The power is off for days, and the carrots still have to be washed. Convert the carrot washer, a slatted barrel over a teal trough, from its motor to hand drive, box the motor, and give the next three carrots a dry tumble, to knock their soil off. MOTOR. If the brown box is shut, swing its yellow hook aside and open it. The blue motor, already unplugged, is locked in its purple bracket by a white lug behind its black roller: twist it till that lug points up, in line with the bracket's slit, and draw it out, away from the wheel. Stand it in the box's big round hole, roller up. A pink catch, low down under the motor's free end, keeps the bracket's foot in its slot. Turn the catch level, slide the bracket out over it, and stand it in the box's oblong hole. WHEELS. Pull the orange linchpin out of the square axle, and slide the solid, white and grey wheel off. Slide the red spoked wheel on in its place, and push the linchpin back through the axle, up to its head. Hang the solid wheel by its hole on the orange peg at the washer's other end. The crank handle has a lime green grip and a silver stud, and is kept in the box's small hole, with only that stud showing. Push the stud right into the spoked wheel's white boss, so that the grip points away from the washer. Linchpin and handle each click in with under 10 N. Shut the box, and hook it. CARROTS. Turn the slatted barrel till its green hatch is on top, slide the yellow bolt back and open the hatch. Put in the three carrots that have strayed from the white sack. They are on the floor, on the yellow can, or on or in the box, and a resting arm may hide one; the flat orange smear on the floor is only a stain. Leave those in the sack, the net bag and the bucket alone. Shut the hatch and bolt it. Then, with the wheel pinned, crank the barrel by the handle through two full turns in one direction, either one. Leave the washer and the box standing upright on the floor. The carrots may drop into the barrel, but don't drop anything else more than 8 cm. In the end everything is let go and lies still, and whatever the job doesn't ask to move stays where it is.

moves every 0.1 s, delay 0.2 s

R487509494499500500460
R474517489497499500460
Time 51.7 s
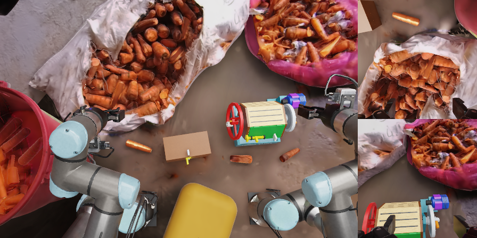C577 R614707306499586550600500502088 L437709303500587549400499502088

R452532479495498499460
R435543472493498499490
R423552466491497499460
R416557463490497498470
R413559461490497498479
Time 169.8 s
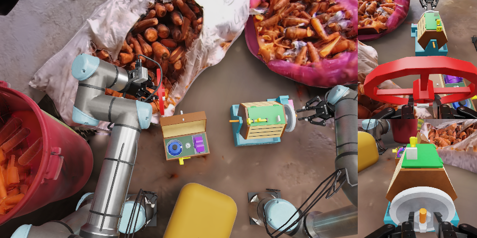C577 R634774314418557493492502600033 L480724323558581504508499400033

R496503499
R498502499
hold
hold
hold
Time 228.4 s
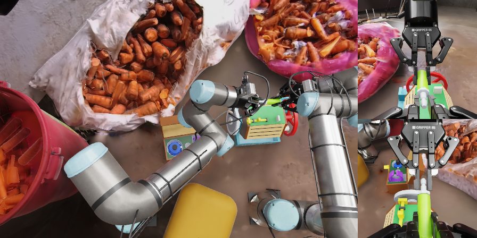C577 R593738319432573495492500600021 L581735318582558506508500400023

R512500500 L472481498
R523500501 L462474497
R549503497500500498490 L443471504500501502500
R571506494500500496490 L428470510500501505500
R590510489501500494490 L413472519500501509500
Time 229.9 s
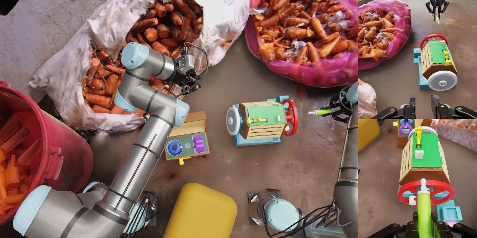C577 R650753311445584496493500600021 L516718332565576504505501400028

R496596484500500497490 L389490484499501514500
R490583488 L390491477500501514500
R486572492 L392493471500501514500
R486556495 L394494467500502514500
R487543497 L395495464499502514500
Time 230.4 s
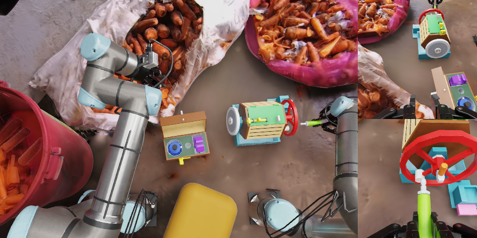C577 R654781306449586497493500600021 L483715330552585503504501400028

R490528498 L403496465499502513500
R493517498 L410496467499502512500
R495510499 L426496472499501510500
R497505499 L439497477500501508500
R498503499 L459497484500501505500
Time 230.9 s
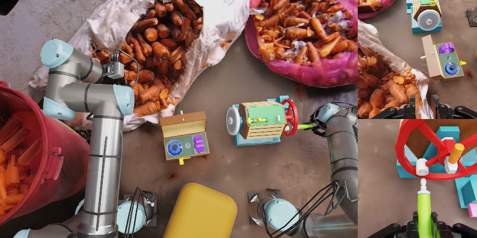C577 R651793305450586497493500600021 L452714321540592501502500400028

L475498489500500503500
L487498494
L494499496
L497499498
L499499499
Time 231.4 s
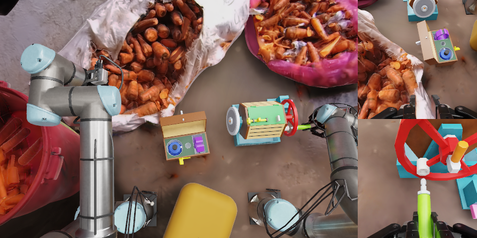C577 R650794305449586497493500600021 L440714316535594501501500400028

hold
R501498501
R501498501
hold
hold
hold
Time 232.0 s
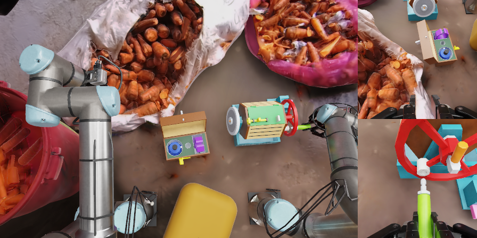C577 R650794305449586496493500600021 L440714316535594501502500400028

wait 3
R498501500500500498490
R495500499
R493500499
R490501498
R489501499
R489501499
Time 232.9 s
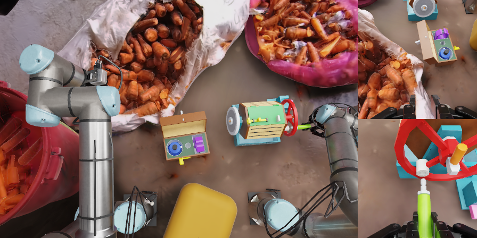C577 R649793305451587497493500600021 L440713316535594501501500400028

R488501499
R488501498
R486501498
R486501497500501501490
R485501497500502502490
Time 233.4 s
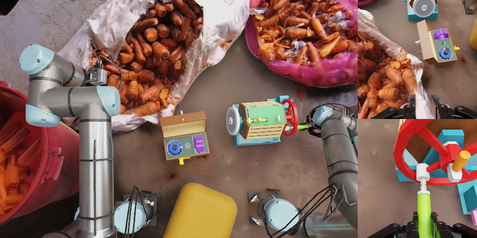C577 R646794305451587497493500600021 L440713316535594501502500400028

R485501497499503502490
R485501498499503503490
R486501498499503502490
R488501498
R490501499
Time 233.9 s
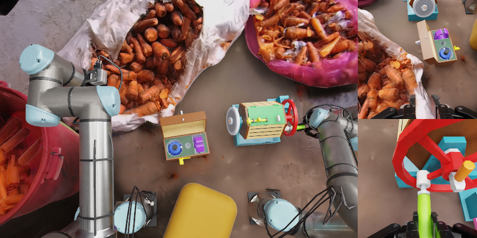C577 R642794304450586498495500600021 L440713316535594501502500400028

R492501499
R494500499
R496500499
R497500499
R498500499
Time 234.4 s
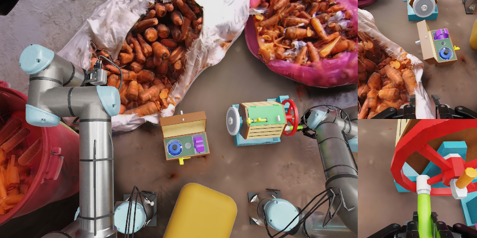C577 R640794304449586498496500600021 L440713316535594501502500400028

R498501500
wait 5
R501494495500498499490
R504487491500496497490
R504477487500496497490
R505469485500496497490
R504461488
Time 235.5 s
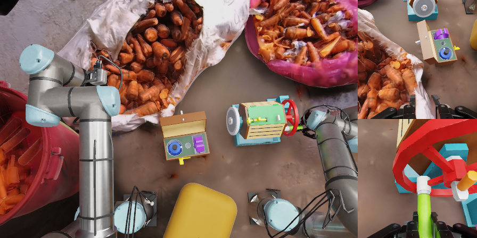C577 R640793303450586498495500600021 L440713316535594501502500400028

R503454493
R501452502
R500452510
R499456520
R499460527
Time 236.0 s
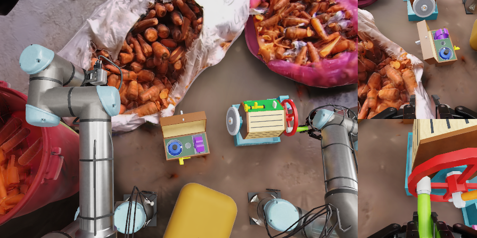C577 R640781300452587496493500600021 L440713316535594501502500400028

R498467535
R498473542
R497484546
R497492549
R497502549
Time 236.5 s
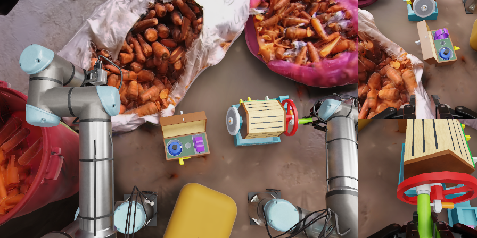C577 R640770308452588496492501600021 L440713316535594501502500400028

R497511548
R497521544
R497529539
R498536532
R498542525
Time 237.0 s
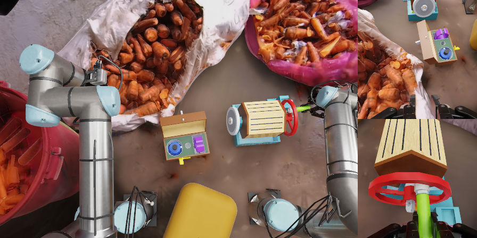C577 R639771322452588496493500600021 L440713316535594501502500400028

R499546515
R500548506
R501549495
R501548486
R502544476
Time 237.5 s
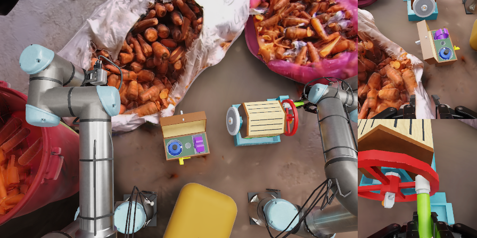C577 R638783329452588497493500600021 L440713316535594501502500400028

R503540469
R503532461
R504526456
R504515452
R504506451
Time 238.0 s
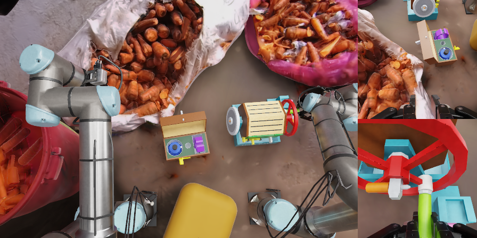C577 R639795323452588497493500600021 L440713316535594501502500400028

R504495452
R504487453
R504477458
R503470462
R503463470
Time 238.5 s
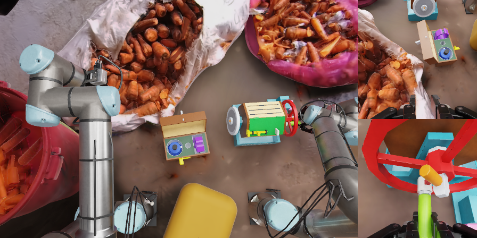C577 R640796309452587496492500600021 L440713316535594501502500400028

R502458478
R502454488
R501452496
R501452507
R500453515
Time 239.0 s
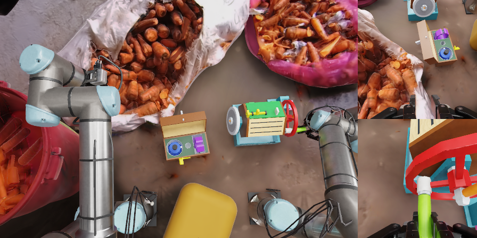C577 R640786300452587496492501600021 L440714316535594501502500400028

R499457525
R499461533
R498469540
R497477545
R497487548
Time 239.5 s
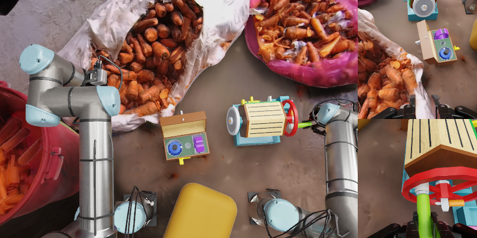C577 R640773304452587496492501600021 L440713316535594501502500400028

R497496549
R497507548
R497515546
R497525541
R497532537
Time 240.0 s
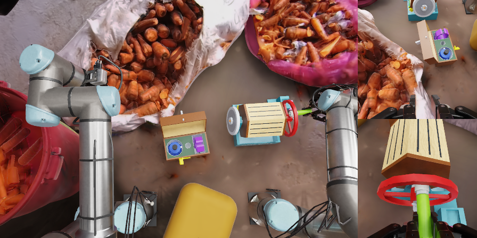C577 R639769318452588496493500600021 L440714316535594501502500400028

R498539528
R498544522
R499547511
R500549503
R501548492
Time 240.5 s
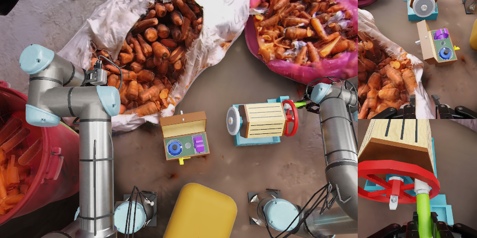C577 R639779328452588496493500600021 L440714316535594501502500400028

R501546483
R502541474
R503537466
R503529459
R503522454
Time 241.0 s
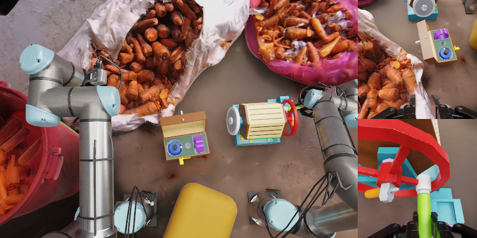C577 R639792326452588497493500600021 L440714316535594501502500400028

R504511452
R504502451
R504491453
R504483455
R504474460
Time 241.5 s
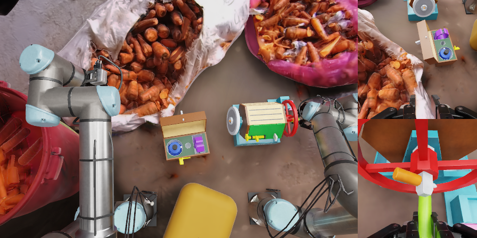C577 R639798313452587496492500600021 L440714316535594501502500400028

R503467465
R503462474
R502459482
R502463491
R501467497
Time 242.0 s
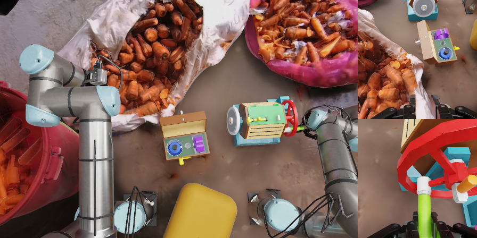C577 R640790301452587496492501600021 L440714316535594501502500400028

R501477501
R501485503
R501491503
R501495503
R501497503
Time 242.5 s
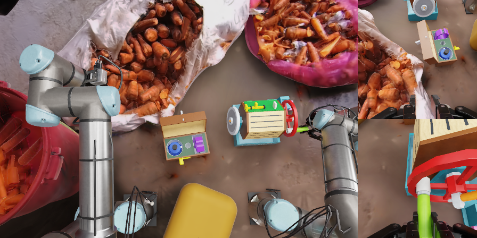C577 R640782299452587495492501600021 L440714316535594501502500400028

R501497503
R501498503
R501498503
R501498503
R501498503
R501498503501501500520
R501498503501501500520
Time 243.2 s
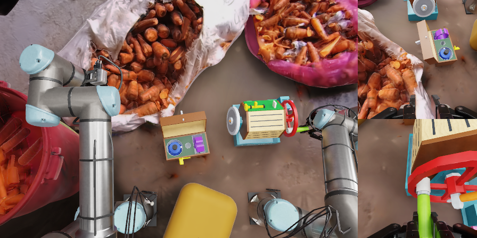C577 R640781299452587495492501600021 L440714316535594501502500400028

R501498503501500500520
R501498503501500500520
R506491501501500500513
R510483501
R517470501
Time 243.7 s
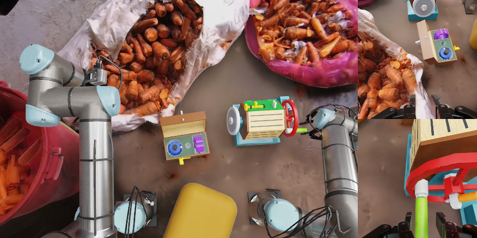C577 R640781300452587496493500600041 L440714316535594501502500400028

R523458502
R522438501495504498500
R520421500491507496500
R494416503485514492500
R469417505480519488500
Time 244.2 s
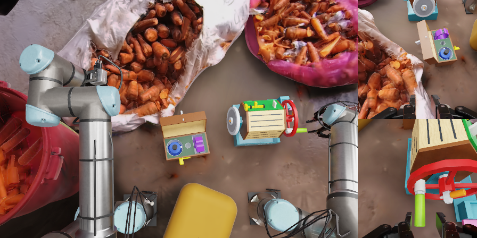C577 R645771301452587496494501600041 L440714316535594501502500400028

R438434509478522485500
R415450513477523484500
R400468515478523483500
R391481516479522483500
R387490517480522484500
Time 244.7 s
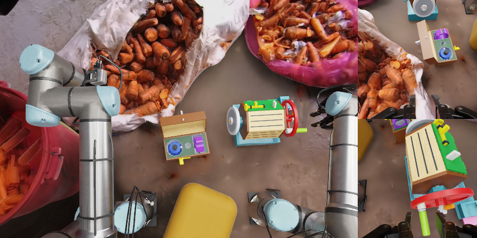C577 R634749303461591487514520597041 L440714316535594501502500400028

R385495517481522484500
R384498517482521483500
R383499517482521483500
R383500517483521482500
R382501517483521482500
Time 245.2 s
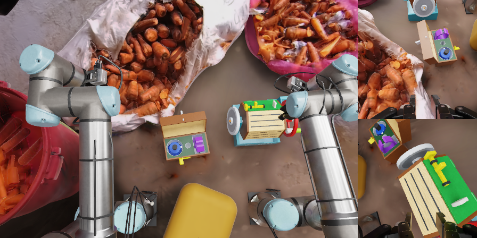C577 R600745309472593475540535585041 L440714316535594501502500400028

R382501517484521481500
R382501517485521480500
R382501518486520480500
R382501518486520479500
R382502518487520478500
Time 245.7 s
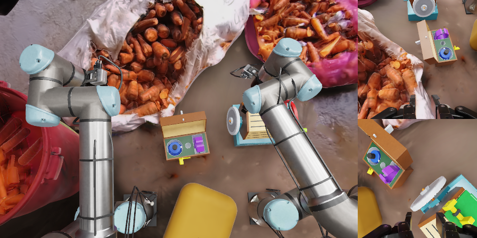C577 R565745314483592464564538567041 L440714316535594501502500400028

R383503517487520478500
R384508517487521477500
R385513517487521476500
R394529515487522474500
R403544514487523472500
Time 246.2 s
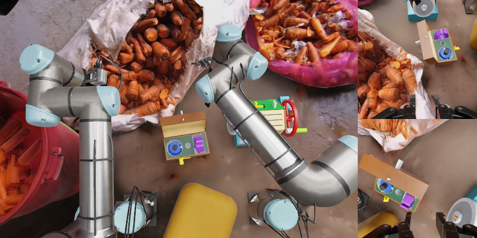C577 R530746320494588454584530546041 L440714316535594501502500400028

R430559509488521474500
R454570506490518476500
R474566503493514481500
R487560501495511485500
R494542500497507490500
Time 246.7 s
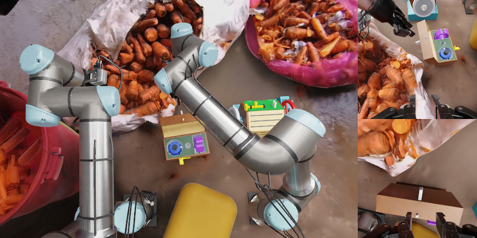C577 R504758324505582443597510523041 L440714316535594501502500400028

R498528500498504494500
R500517499498502496500
R501510499
R501506499
R501504499
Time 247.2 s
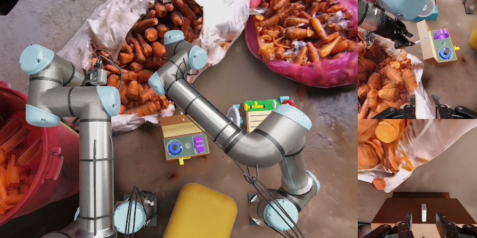C577 R502770324509579440599501516041 L440714316535594501502500400028

R500502500
hold
hold
hold
hold
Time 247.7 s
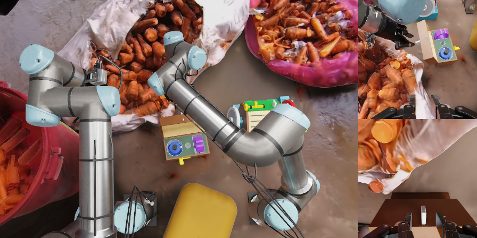C577 R502771324510578439599500516041 L440714316535594501502500400028

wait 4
R501504496500500500488
R502508493500500500488
R503515487500500500488
R505520482
R505522481
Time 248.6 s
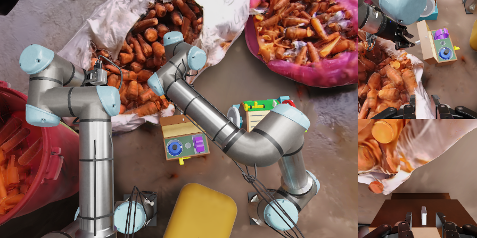C577 R502772324510579439599500516035 L440714316535594501502500400028

R505523480
R504520483
R503517485
R503507485499500500500
R503498484498500500500
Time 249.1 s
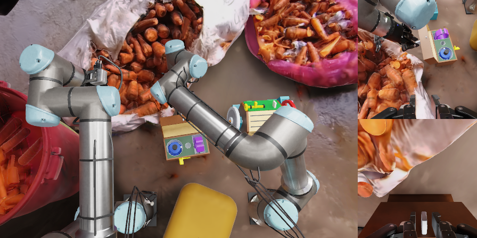C577 R503778319510579439599500516029 L440714316535594501502500400028

R503489483495500499500
R504483481493500499500
R504480478491500498500
R504477477490500499500
R503480478491500499500
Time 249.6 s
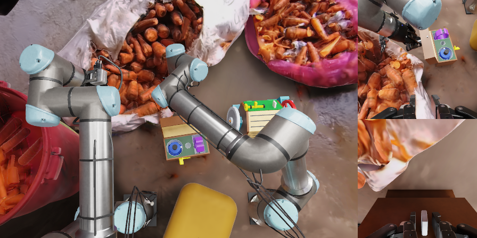C577 R504778314511576436599500516029 L440714316535594501502500400028

R503482480492500499500
R502488486495500499500
R501492491497500500500
R500495495
R500497497
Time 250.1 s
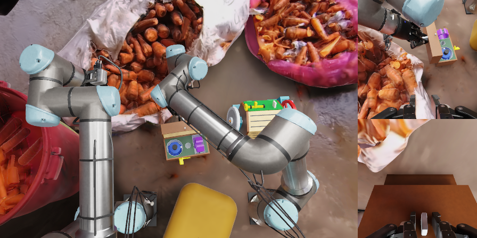C577 R505773308512570430599500516029 L440714316535594501502500400028

R500498498
hold
hold
hold
hold
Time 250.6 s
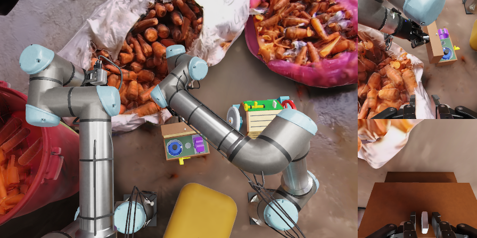C577 R505772307511570429599500516029 L440714316535594501502500400028

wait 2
R500501500500500499472
R500501500500500499472
R500500501500500500472
hold
R500500501500500500488
R500500501500500500492
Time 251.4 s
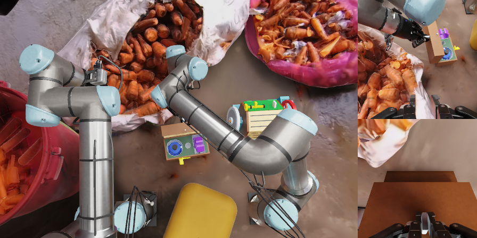C577 R505772307512570429599500516011 L440714316535594501502500400028

R500499499503501500492
R500497498505501501492
R501495493511501502492
R502492489515501503491
R503491483522501504492
R504490479527501505492
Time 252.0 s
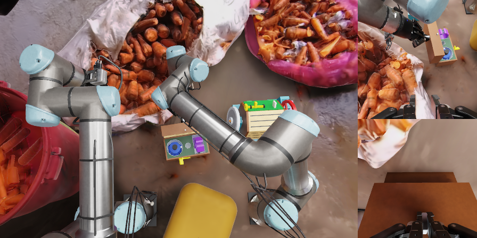C577 R505771306511573432599500515009 L440713316535594501502500400028

R504490475531500505492
R504491473533500506492
R505493471534500506492
R505495470534500506492
R505497470535500506492
